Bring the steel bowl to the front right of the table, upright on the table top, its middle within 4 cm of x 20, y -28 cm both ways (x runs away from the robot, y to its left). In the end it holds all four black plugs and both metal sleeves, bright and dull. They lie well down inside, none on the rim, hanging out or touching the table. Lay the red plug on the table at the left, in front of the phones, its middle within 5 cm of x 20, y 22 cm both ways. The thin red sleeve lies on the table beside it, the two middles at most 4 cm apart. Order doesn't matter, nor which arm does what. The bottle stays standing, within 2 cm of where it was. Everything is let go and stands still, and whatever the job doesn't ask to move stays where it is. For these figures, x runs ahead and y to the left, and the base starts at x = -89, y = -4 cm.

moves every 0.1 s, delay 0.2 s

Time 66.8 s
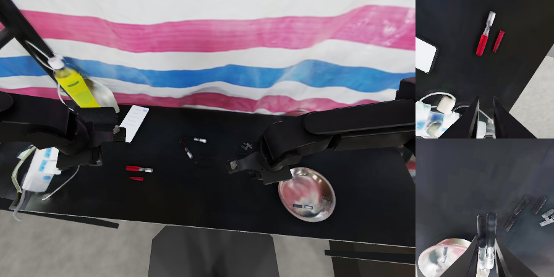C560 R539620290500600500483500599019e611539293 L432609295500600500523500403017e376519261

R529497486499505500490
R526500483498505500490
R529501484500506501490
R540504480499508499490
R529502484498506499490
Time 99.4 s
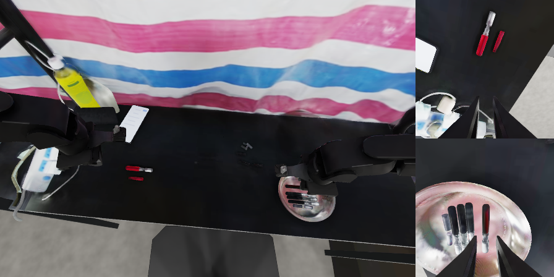C560 R569628285501600500509500600023e631533275 L432609295500600500524500403017e376519261

R497466497
R497472498e509490488
R498484497e506496491
R498492498
R499498494
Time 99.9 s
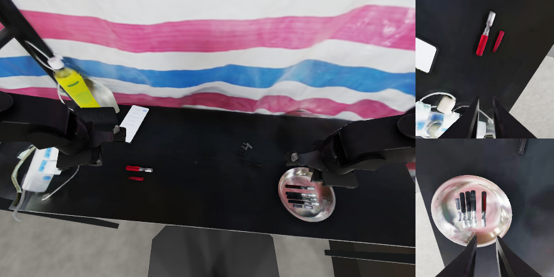C560 R569612286500600501509499600023e635525271 L432609295500600500524500403017e376519261

R499498493
R499498493
R499498493
R500499495
R501500497
R500500498
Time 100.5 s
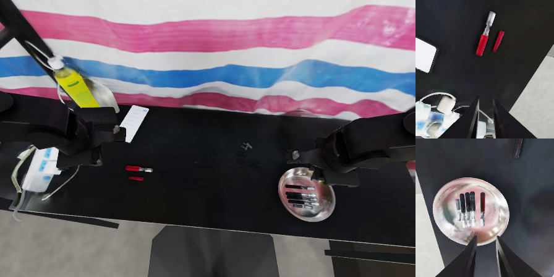C560 R568611286499600501508499600023e636525270 L432609295500600500524500403017e376519261

hold
hold
hold
hold
hold
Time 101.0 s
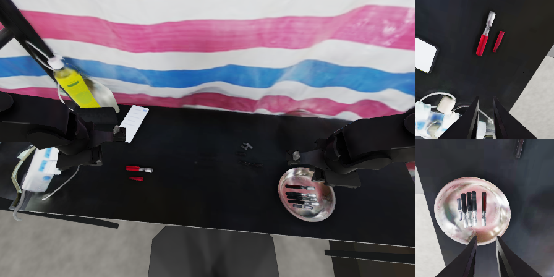C560 R569611286499600501508499600023e636525270 L432609295500600500524500403017e376519261

hold
hold
hold
hold
hold
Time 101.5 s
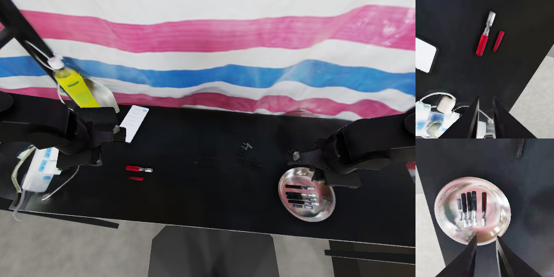C560 R569611286499600501508499600023e636525270 L432609295500600500524500403017e376519261

hold
hold
hold
hold
hold
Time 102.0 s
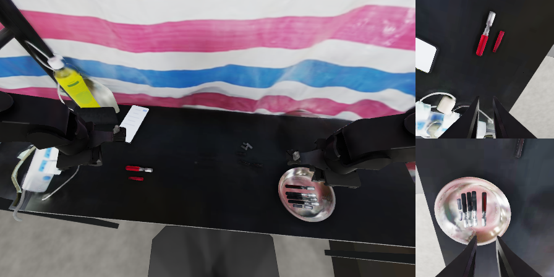C560 R569611286499600501508499600023e636525270 L432609295500600500524500403017e376519261

done
